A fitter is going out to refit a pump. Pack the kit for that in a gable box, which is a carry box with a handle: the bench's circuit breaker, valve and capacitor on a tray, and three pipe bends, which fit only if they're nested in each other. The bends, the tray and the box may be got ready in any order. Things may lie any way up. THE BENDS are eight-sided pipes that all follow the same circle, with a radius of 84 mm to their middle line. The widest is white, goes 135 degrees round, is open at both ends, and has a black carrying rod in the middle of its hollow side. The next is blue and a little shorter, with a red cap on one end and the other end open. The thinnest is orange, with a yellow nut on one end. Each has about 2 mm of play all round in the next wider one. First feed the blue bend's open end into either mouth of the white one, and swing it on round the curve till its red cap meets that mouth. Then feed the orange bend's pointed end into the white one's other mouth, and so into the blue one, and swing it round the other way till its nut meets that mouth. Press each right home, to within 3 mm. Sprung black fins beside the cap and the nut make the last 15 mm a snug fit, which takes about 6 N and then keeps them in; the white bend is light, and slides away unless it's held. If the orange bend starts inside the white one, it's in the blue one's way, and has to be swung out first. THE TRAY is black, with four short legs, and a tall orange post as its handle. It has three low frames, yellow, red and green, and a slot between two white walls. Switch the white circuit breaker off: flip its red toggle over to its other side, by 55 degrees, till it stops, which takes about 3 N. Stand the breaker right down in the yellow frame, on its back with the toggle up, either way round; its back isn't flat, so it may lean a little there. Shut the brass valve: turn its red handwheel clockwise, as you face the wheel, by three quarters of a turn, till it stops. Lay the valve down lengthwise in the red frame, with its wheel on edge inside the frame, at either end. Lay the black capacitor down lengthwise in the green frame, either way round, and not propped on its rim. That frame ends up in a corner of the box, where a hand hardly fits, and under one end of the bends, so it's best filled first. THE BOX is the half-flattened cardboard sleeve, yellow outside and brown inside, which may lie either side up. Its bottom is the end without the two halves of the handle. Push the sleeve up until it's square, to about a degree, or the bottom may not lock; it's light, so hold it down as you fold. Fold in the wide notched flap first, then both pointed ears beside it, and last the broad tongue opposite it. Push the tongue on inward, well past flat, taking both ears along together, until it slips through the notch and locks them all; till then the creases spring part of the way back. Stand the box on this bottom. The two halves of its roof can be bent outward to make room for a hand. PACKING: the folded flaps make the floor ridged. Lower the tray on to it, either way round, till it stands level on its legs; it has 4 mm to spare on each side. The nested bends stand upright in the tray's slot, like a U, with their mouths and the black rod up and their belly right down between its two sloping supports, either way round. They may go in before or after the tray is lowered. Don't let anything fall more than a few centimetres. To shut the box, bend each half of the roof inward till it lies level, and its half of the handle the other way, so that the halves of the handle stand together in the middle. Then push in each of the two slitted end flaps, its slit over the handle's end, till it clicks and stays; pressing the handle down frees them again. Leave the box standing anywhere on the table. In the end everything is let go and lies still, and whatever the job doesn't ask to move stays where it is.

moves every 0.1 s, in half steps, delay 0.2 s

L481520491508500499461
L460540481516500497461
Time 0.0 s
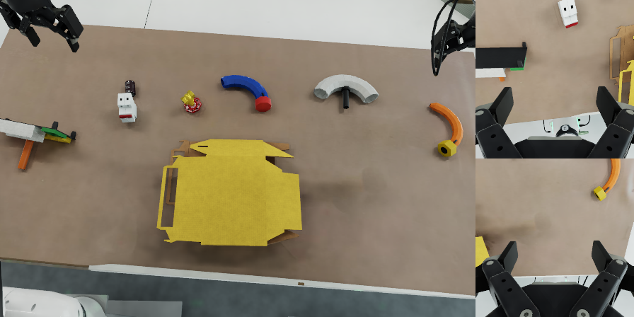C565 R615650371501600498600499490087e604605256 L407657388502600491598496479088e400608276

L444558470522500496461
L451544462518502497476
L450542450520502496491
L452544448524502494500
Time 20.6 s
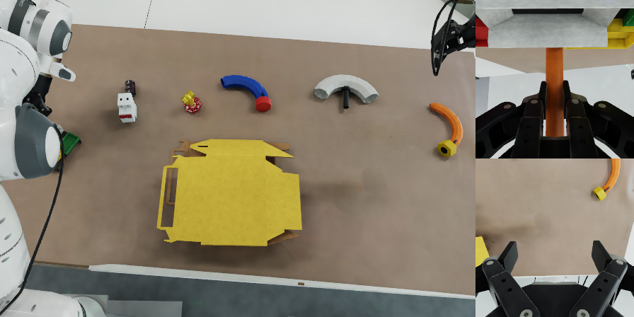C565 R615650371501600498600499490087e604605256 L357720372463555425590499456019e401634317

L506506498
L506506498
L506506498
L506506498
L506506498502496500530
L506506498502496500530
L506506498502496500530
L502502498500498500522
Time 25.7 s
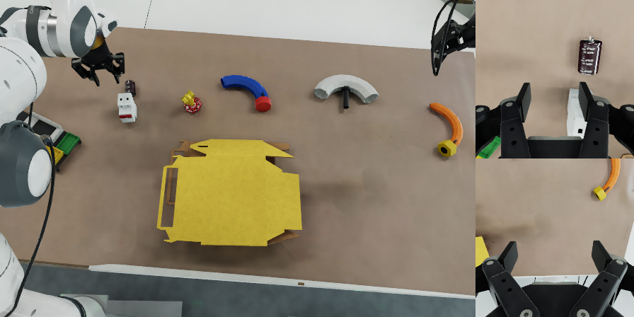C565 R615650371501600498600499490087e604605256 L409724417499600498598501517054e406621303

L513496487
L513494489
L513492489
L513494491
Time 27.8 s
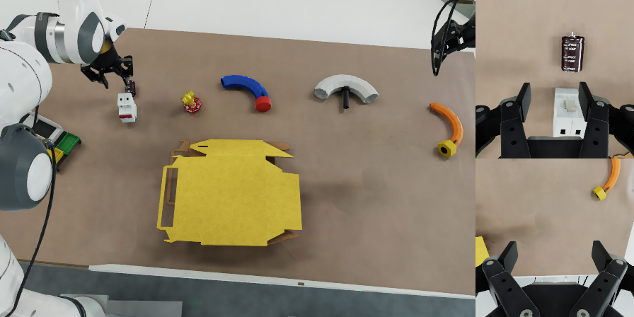C565 R615650371501600498600499490087e604605256 L416727416501600500599499516054e408621303

L513548543
L509540535
L506538532
L504536528
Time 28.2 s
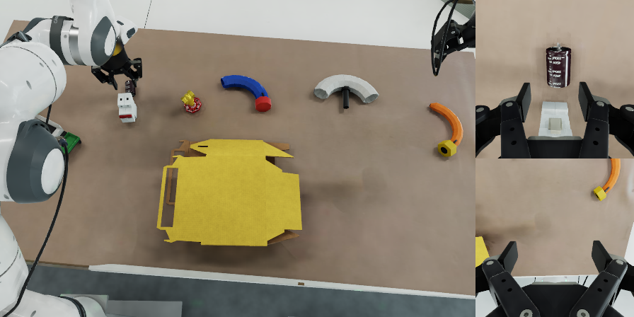C565 R615650371501600498600499490087e604605256 L419732420501600500599499516054e409625307

L504534526
L504534526
L504530524
L502530524
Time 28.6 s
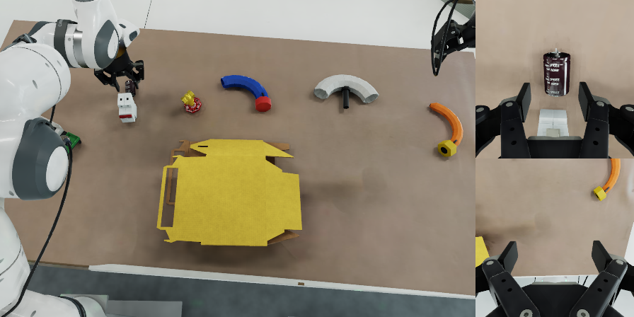C565 R615650371501600498600499490087e604605256 L419736420501600500599499516054e410626309

L502530522
L502530522
L502528522
L502524522
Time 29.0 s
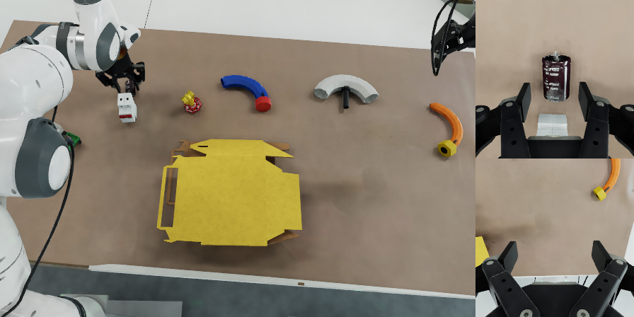C565 R615650371501600498600499490087e604605256 L420738421501600500599499516054e410627309

L502520520
L502516520
L502516520
L502516520
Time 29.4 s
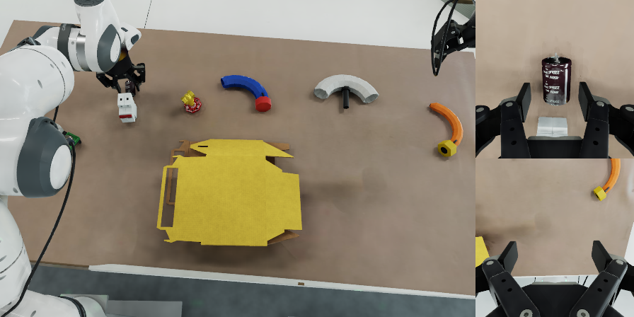C565 R615650371501600498600499490087e604605256 L420739421501600500599499516054e410628310

L502516520
L502516520
L502514520
L501512516
L501506510
L500502506
L500498504
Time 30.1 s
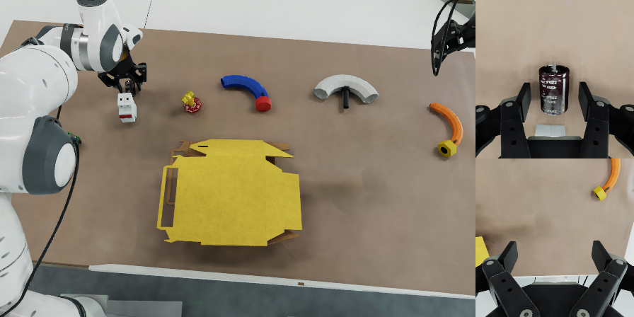C565 R615650371501600498600499490087e604605256 L420741423501600500599499517054e411629312

hold
hold
hold
L498498500498498500460
L498498498498498500460
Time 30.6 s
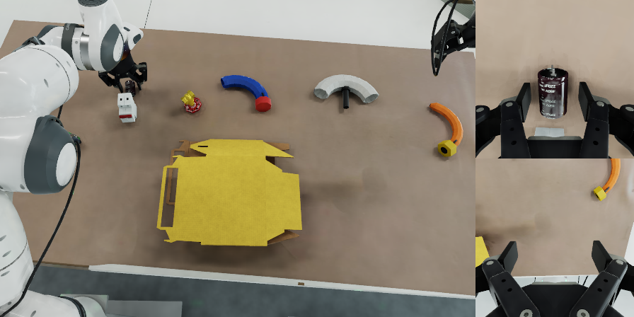C565 R615650371501600498600499490087e604605256 L420741423501600500599499517054e411630312

L498500498498500500460
L498500496498500500461
L498500496498500500470
L498500496498500500470
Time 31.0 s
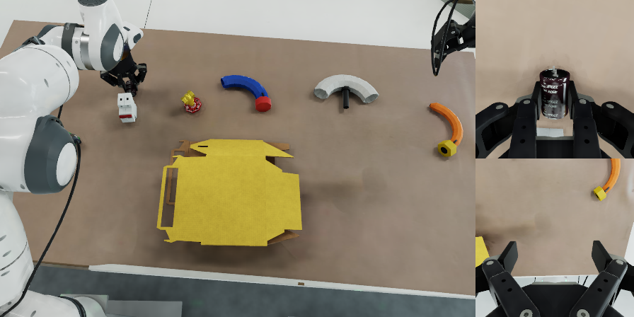C565 R615650371501600498600499490087e604605256 L420741424501600500598499517030e411630312

L498500496498500500470
hold
hold
hold
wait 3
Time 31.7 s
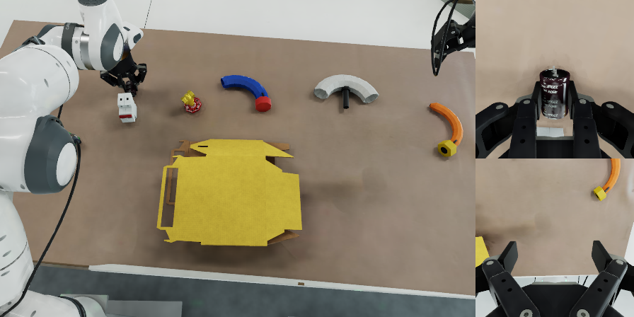C565 R615650371501600498600499490087e604605256 L420741424501600500598499517030e411630312

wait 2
L498468500
L498438500
L494404494500506500490
L489380485502510500490
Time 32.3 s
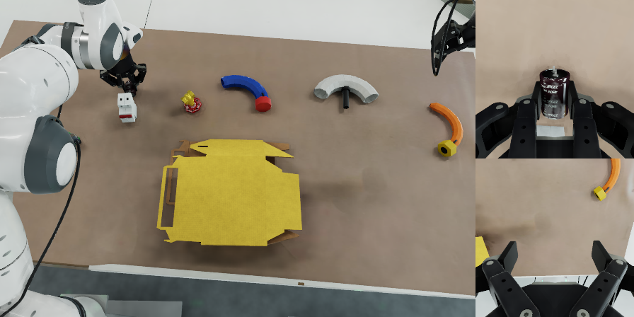C565 R615650371501600498600499490087e604605256 L420740423501600499598500517030e411629312

L471364458502522502490
L453358433502534502490
L437386415502538504490
L428416403502536506490
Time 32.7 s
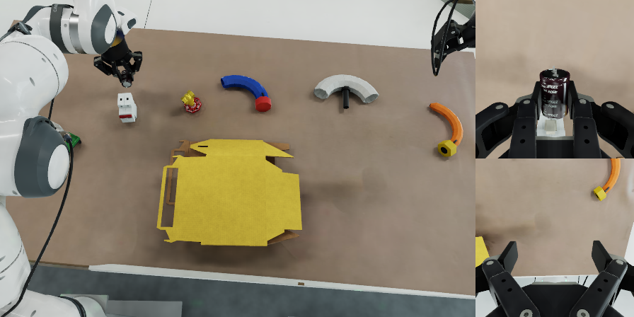C565 R615650371501600498600499490087e604605256 L419726423502600498599498513030e409626308

L428444395502534506490
L447468414502526506490
L447480412502526506490
L443486412504528506490
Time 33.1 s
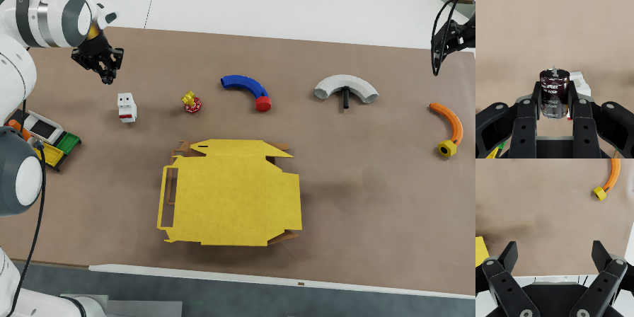C565 R615650371501600498600499490087e604605256 L412714415503600498600497500030e405618299

L437488407504532506490
L446488422506526506490
L444488418506526506490
L443492414506528506490
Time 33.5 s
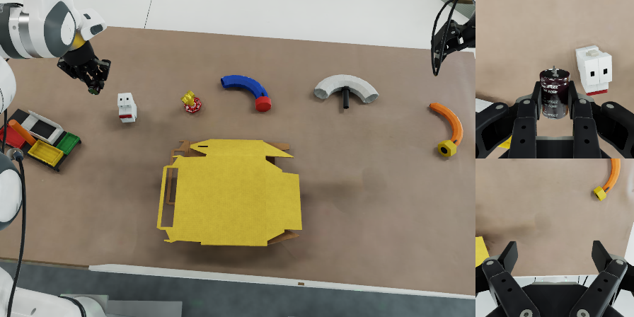C565 R615650371501600498600499490087e604605256 L405712404503600496599497489030e402613290

L437494405506530506490
L448494420506526506490
L448498418508526505490
L447504414508528505490
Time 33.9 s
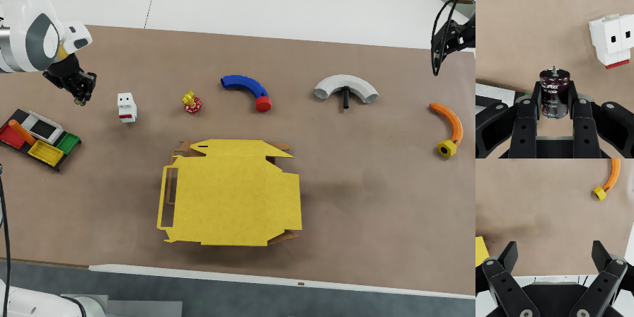C565 R615650371501600498600499490087e604605256 L397712395503600496598497479030e400610282

L445510412508530505490
L443522408506532506490
L447530412506532504490
L460524429506526504490
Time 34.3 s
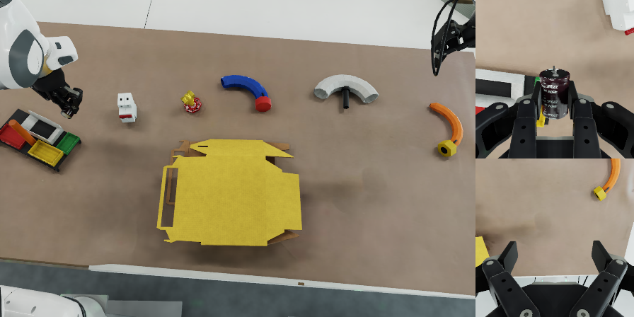C565 R615650371501600498600499490087e604605256 L390714385502600496595497469030e397607274

L472530444508522505490
L479532456508518505490
L485526465508516505490
L488526471506514506490
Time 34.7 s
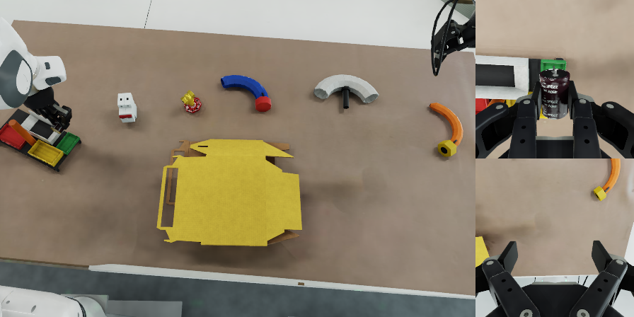C565 R615650371501600498600499490087e604605256 L384719377502600496592496461030e396606269

L490522477506512506490
L490520481506512506490
L491518483506510506490
L491516485504510506490
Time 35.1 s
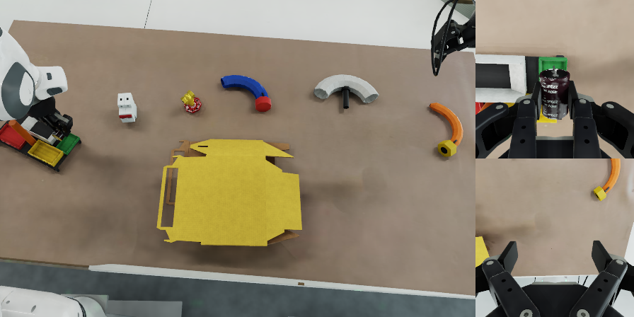C565 R615650371501600498600499490087e604605256 L384724375502600497591497459030e396606269

L491516487504510506490
L489518491504510506490
L489522493504510506490
L489518493504510506490
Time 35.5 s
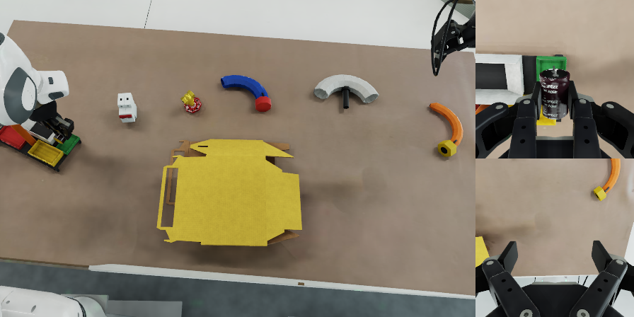C565 R615650371501600498600499490087e604605256 L384726374502600497591497459030e396606269

L489516493504510506490
L490510495504510506490
L490508495504510506490
L490506495504510504490
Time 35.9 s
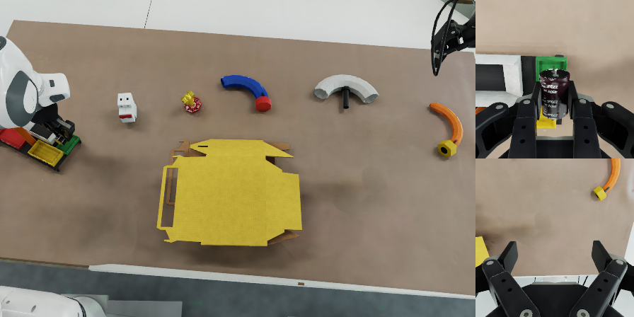C565 R615650371501600498600499490087e604605256 L384728374502600497591497459030e396606269

L490506495504510504490
L492506495504510504490
L494506494504510504490
L494506494504510506490
